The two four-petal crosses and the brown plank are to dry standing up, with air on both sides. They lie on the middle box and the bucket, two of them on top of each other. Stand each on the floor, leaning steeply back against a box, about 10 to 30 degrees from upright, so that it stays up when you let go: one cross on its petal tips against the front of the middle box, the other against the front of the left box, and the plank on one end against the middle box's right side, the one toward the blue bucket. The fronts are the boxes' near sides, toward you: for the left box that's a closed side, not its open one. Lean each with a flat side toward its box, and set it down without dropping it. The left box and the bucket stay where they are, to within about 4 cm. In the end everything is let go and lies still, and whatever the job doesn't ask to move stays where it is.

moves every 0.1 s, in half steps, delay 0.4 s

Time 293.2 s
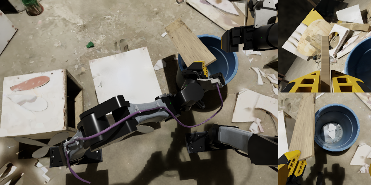C573 R573623330496588547599499511093 L556654325548508588559570461009

L434596550467450471492
L432602559468448469492
L436616564466448468492
L441622559459454469492
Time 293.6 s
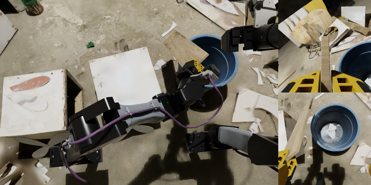C573 R573623330496588547599499511093 L550654326539513591577550460009

L440624551455458470492
L437616540451462471492
L434608531449464471492
L430600520447466471492
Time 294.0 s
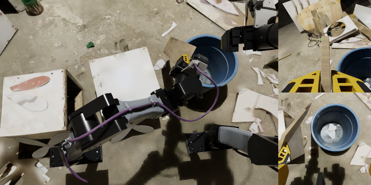C573 R573623330496588547599499511093 L543657335525517595592525471009

L429588510445466470492
L425570499445466468492
L422550492448464467492
L417538485450460467492
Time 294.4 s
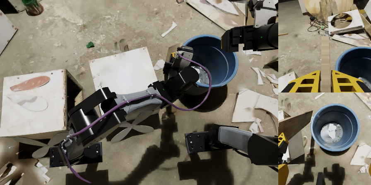C573 R573623330496588547599499511093 L535666341516532593598503482009

L413544478449456469492
L418560473453460478492
L424574472458462485492
L436580472464470495492
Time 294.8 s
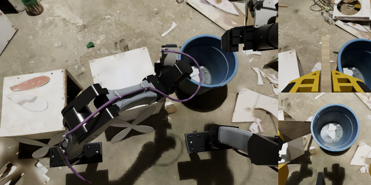C573 R573623330496588547599499511093 L525670342513551585598480497009

L442582474471476502492
L446578476476480507492
L449574479480482510492
L452570484481482510492
